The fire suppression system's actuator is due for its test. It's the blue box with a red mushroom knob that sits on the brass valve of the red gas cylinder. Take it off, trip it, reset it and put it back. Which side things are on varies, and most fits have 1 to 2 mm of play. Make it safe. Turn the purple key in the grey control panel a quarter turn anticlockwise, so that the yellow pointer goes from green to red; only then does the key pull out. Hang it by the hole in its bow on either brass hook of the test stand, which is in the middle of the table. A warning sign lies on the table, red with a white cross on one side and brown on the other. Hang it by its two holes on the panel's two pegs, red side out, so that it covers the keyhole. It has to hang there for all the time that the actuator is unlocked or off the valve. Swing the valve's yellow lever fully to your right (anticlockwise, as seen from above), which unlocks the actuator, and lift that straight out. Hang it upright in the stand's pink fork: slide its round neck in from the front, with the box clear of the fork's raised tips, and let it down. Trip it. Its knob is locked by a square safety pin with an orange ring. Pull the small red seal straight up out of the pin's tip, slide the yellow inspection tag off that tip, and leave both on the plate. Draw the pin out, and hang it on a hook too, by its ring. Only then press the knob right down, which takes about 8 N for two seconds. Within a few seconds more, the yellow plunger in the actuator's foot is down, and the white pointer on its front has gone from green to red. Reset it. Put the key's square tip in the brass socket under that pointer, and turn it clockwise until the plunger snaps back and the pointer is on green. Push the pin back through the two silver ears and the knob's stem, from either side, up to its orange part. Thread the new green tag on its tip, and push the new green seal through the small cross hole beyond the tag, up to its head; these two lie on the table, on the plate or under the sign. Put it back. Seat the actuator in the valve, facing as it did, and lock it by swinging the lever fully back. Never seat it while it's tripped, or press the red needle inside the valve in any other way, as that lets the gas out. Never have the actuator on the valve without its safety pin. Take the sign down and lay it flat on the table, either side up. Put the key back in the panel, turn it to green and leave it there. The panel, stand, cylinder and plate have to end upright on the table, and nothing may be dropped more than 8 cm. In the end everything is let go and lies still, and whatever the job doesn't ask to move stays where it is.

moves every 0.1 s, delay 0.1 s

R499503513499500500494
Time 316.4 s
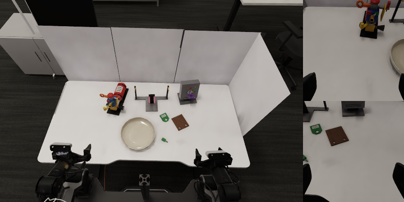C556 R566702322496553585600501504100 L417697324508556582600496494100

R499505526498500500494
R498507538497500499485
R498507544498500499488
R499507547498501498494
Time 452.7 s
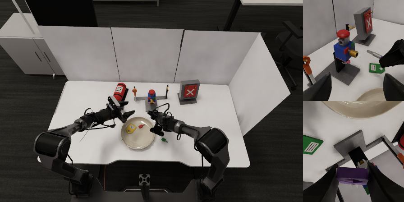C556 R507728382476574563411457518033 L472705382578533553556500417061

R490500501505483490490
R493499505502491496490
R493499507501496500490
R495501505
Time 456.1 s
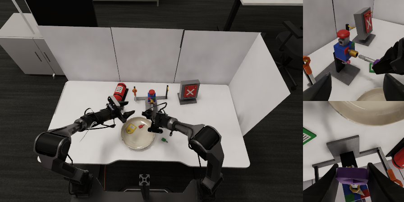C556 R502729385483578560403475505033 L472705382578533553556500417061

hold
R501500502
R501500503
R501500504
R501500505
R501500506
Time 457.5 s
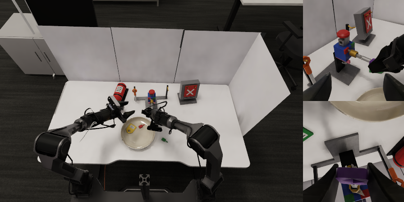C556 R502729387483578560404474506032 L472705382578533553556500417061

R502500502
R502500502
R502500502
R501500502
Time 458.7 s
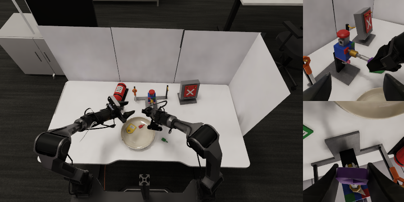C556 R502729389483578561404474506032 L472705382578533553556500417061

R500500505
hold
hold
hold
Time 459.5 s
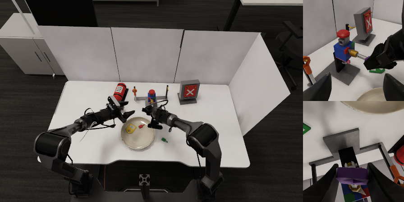C556 R502729391480577561405471505032 L472705382578533553556500417061

R499499496499497527490
R498499496498498528490
R498499496497499529490
R498498496497500529490
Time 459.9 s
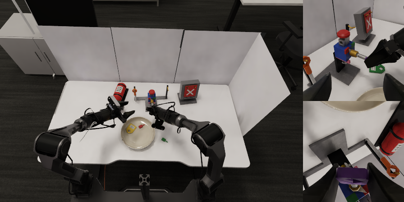C556 R502729391457567560417444503032 L472705382578533553556500417061

R498498496497499529490
R497498496497499529490
R496498496497499530490
R497497496496499530490
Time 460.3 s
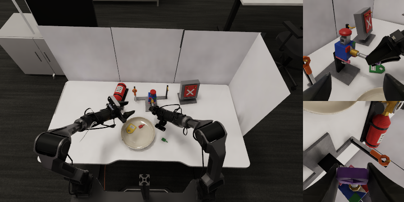C556 R502728391438552559437422503032 L472705382578533553556500417061

R497497496496499530490
R498496496496499529490
R499496497497499527490
R500496497498500518490
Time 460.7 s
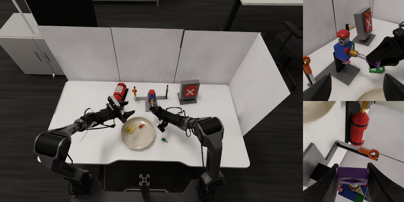C556 R501728391425532558464407504032 L472705382578533553556500417061

R500497497498500510490
R500498497499500505490
R500498497499500503490
R500498497
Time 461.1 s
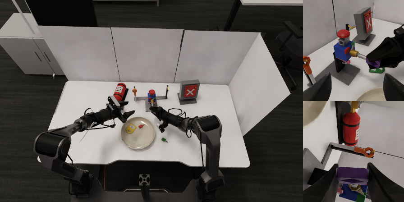C556 R501728391422524557473404505032 L472705382578533553556500417061

R500498497
R500498497
R500499498
hold
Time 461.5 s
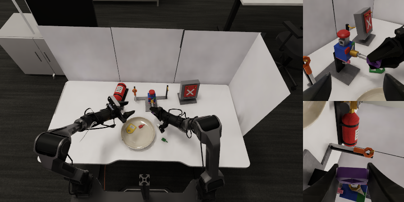C556 R501728390422524557475403505032 L472705382578533553556500417061

hold
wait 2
R499499494
R499499487
R500500483
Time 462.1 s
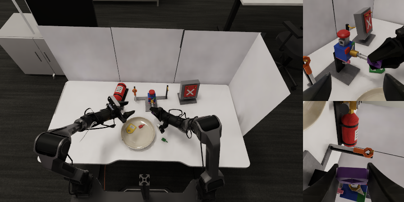C556 R501728390421523557476403506032 L472705382578533553556500417061

R502501481500500498490
R513507483498501487490 L508504506500495499500
R523512486496502478490 L515508512500489497500
R533518496496503467490 L519512517500484496500
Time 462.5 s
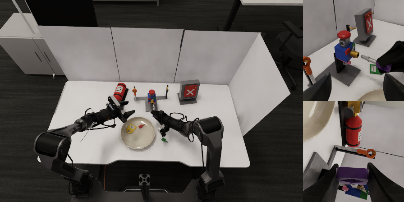C556 R504729384424528558471405509032 L474705382577532555558500418061

R539523505495503460490 L519516520499481496500
R543525512496504455490 L517517520498480497506
R544523517497504454490 L517516520498479498506
R544520520498505455490 L518515520498479499506
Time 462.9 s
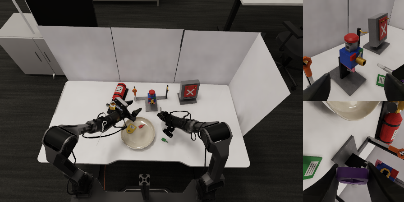C556 R516736385444560557436425517032 L481709387567529568572496431065

R544518520498506455490 L519512521499478499500
R544517519499506455490 L519511521499477499500
R545518519500508455490 L520510520499476499500
R545520518500509456490 L520508519499475500500
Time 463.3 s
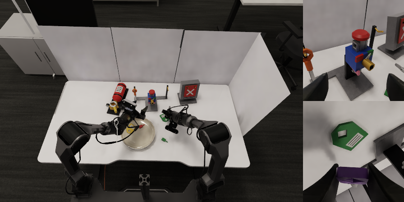C556 R530741390481580556411462525032 L487715392549531581586494450069

R544519517502510458490 L520508519499474501500
R534516514502507468490 L521509518498471503500
R524514511503505477490 L522511517497469504500
R513513508503502487490 L522511512497471505500
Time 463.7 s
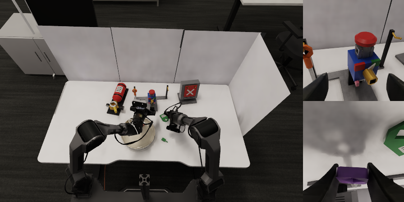C556 R541749393517582554405499532032 L495717398523533592597494477069

R506512506503501492490 L521512508496473505500
R503506505502500495490 L513508503497483504500
R502501504502500495490 L506505500498491503500
R502499504501499495490 L502502499499497501500
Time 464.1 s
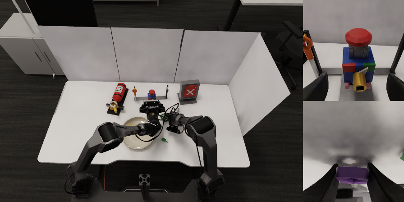C556 R543753394523581555406503535032 L501721401498536593600499503069

R502499503501499495490 L502500500
R502499503501499496490 L503500500
R502499503501499496490 L504499500
R502499502501499496490 L503499500
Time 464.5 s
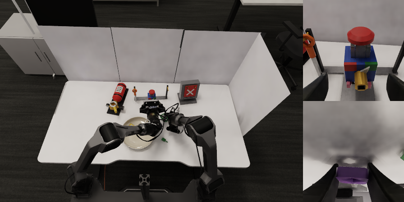C556 R543753395524580555406504535032 L501721401496536593600499505069

R502499501501499497490 L503500500
R501500501
hold
hold
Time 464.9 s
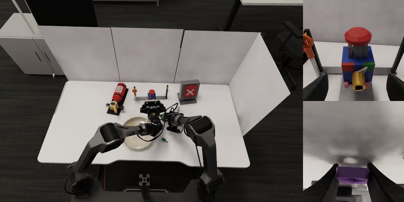C556 R544753395526579556406507533032 L502721401496536593600499505069

hold
hold
R500500499500500500516
R500500500500500500516
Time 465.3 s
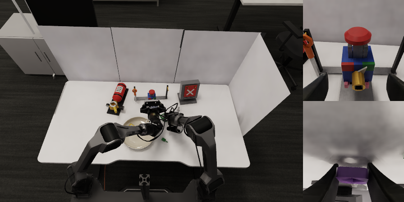C556 R544753395526579556406507534034 L502721401496536593600499505069

R500500500500500500511
hold
hold
hold
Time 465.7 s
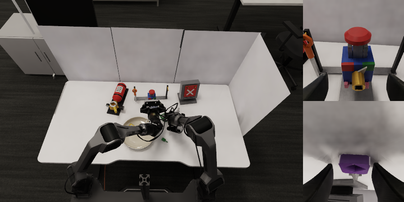C556 R544753395526578556406507534047 L502721401496536593600499505069

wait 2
R498491496
R497481493499500502500
R502476491500503510500
R509473490502505518500
R511476492504509528500
R512480494505513534500
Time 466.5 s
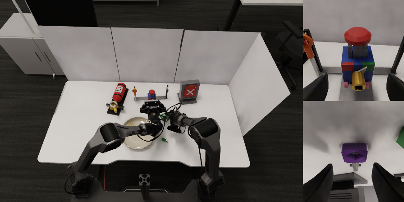C556 R544747392519581556407496536047 L502721401496536593600499505069

R504479498505516537500
R497476500504517538500
R491472501503518538500
R490469501503519538500
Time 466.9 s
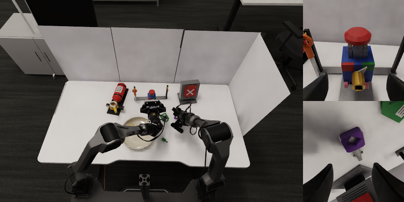C556 R546742392498581558423462551047 L502721401496536593600499505069

R490468500501520539500
R490467500499519539500
R489466498497519540500
R489466496495517539500
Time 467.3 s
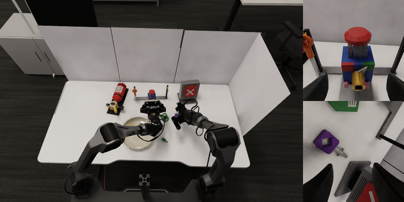C556 R543733392479575563458435563047 L502721401496536593600499505069

R489466493493516539500
R489465492492515539500
R489464492490514539500
R489463491489513539500
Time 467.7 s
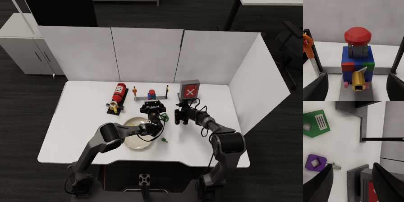C556 R539724391461567564499431572047 L502721401496536593600499505069

R488462490487511539500
R488462490486510539500
R487462489483508538500
R487462489482507537500
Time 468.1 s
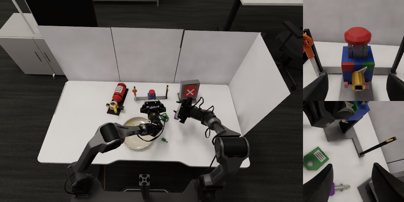C556 R535715389444556561536450579047 L502721401496536593600499505069

R486462488481505536500
R485461489481503535500
R486464491484501530500
R487469493487500525500
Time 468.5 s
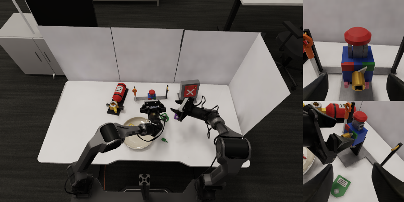C556 R531706385429543555555486582047 L502721401496536593600499505069

R492478496493500515500
R497485499497500508500
R500489501500501504500
R501490502502501503500
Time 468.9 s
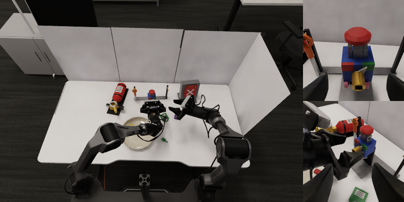C556 R528701383422537551556503583047 L502721401496536593600499505069

R501491502502501502500
R501491502
R501492501
R501494501
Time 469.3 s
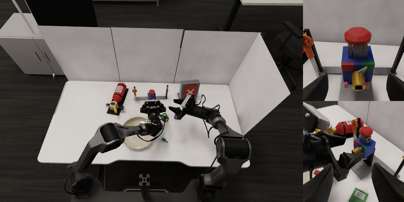C556 R528701384422536551556503583047 L502721401496536593600499505069

R500495500
R500497500
hold
hold
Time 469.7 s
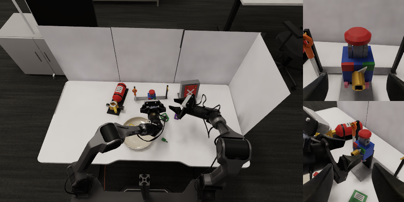C556 R528699384422535552556503583047 L502721401496536593600499505069

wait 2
L499502506500499500500
L497505513500498500500
L497508518500497500500
L496508519500497500500
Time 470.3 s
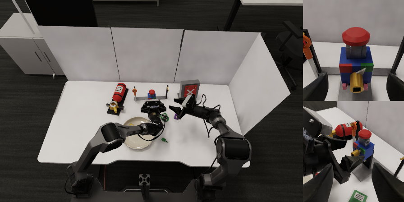C556 R528699384422535552556503583047 L502722403495536593600499505069

L496506515
L497505512
L499504511500499500500
L500505511
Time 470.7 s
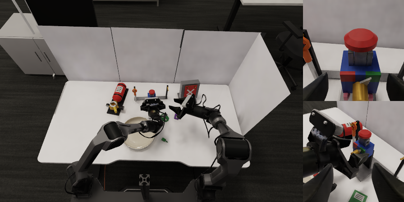C556 R528699384422535552556503583047 L501724407492535593600500509069

L500504509
L499504508
L499503509
L500503509
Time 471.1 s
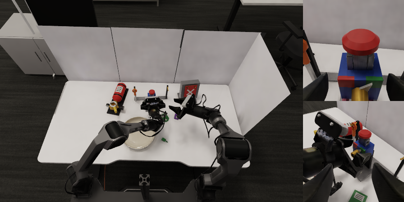C556 R528699384422535552556503583047 L501725410491535593600500510069

L500503507
L501502505
L501501503
L501500502
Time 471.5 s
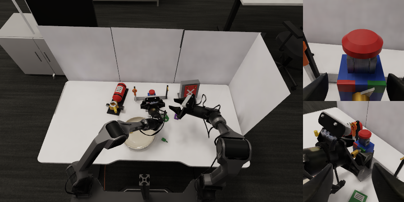C556 R528699384422535552556503583047 L500726411491535593599500510069

L501500502
L501500502
L501500502
hold
hold
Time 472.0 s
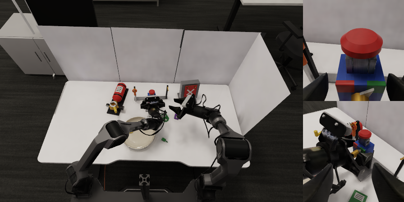C556 R528699384422535552556503583047 L501726411491536593600500509069

hold
hold
L500499500500500500469
L500499500500500500469
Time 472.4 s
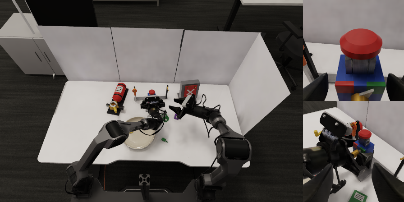C556 R528699384422535552556503583047 L501726412492536593600500509063

L500499500500500500482
L499500500500500500492
L499500500500499500492
L499500500500499500492
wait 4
L499496500500500500490
L499493501500501500490
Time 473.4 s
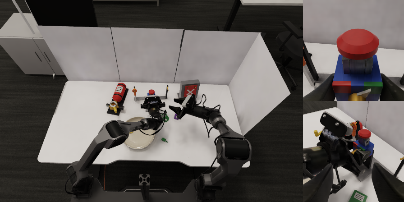C556 R528699384422535552556503583047 L501726412492536593600500509048

L499491501500502501490
L498488501500503501490
L499488501
L499489501
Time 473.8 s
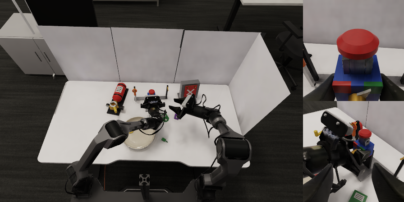C556 R528699384422535552556503583047 L501725412493537593600501507048

L499491501
L498491500
L500491496
L501493492
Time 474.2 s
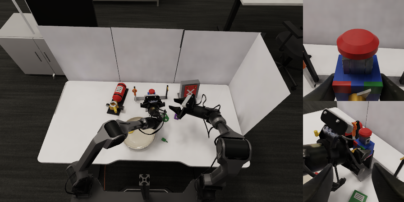C556 R528699384422535552556503583047 L501724412494537593600501506048

L501496486
L502498481
L502498477
L502498475
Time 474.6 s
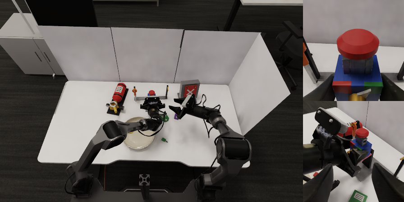C556 R528699384422535552556503583047 L501724408495537593600501505048

L502497473
L502496473501501500490
L494493475499508507490
L486491477498514514490
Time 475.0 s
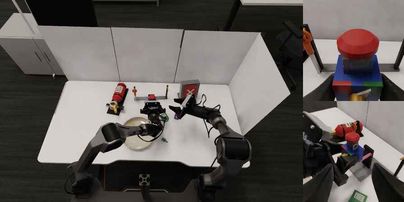C556 R528699384422535552556503583047 L501724400495538593600503504048

L480491485497522521490
L478493492497527525490
R490503507498506501500 L478497499498530527490
R480507513497512502500 L476499503499531528490
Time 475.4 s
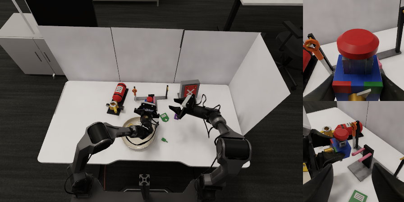C556 R528699384422535552557503582047 L494721395509541591595523480048

R467513522493521503500 L477501504500531528490
R461519528489527503500 L478501504500531528490
R461523531484530503500 L479501503501531529490
R463526532480530502500 L478501503502530530490
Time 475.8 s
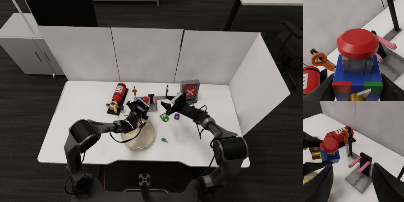C556 R517701391433535566572509569047 L485721398525547585572549451048

R464523532478527503500 L477501502502529530490
R464521530476525504500 L476501501502528530490
R464521528472520506500 L477501500502527531490
R468521524473517506500 L477502500503527532490
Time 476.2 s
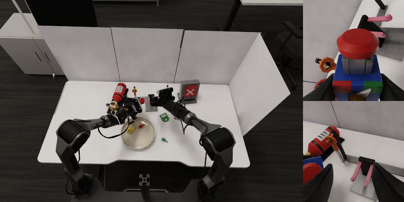C556 R504706402452547574588526540047 L476721399535555576534568435048

R475519515477510506500 L485502499502518522490
R474520516475504509500 L486499500502517522490
R468520519471501513500 L485495503503518524490
R464520521468497518500 L481493504504521529490
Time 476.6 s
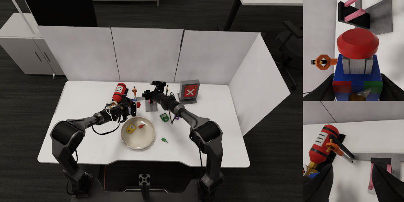C556 R494709410456561566588543520047 L470723398536565567497573432048

R467520521468495520500 L478494504504522532490
R475519516474493519500 L478495503503521533490
R479517511479492517500 L478496503503519534490
R488513504487494510500 L482496503502515528490
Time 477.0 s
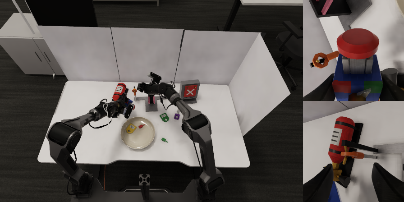C556 R484713418439565545575566505047 L462722399528574562454567441048

R493509499493496505500 L486496502502512523490
R498506497497498501500 L493495502501507513490
R499505498 L499495502501504506490
R500506499 L503495502
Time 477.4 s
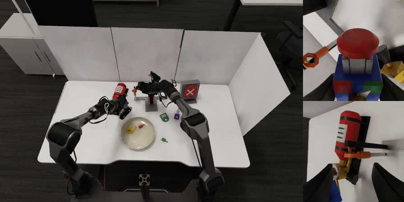C556 R482715419433563539569572502047 L457722399517578560432553449048

R500506499 L504495502
R500505499 L504496502
R500504499 L504496502
R501502500 L504496502
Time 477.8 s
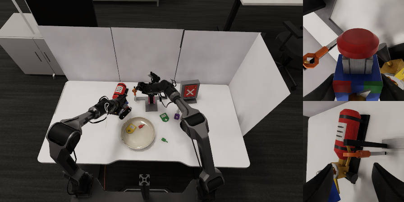C556 R482716419433564538569572502047 L457721400517578560431553450048

L504497501
L502499500
hold
hold
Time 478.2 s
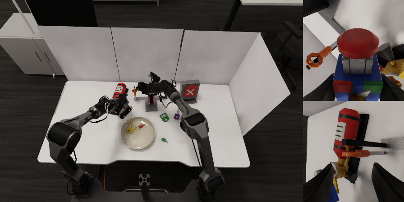C556 R482716419433564538569572502047 L458720400518578560431554451048

hold
R493504502
R487508505
R483511506499500499495
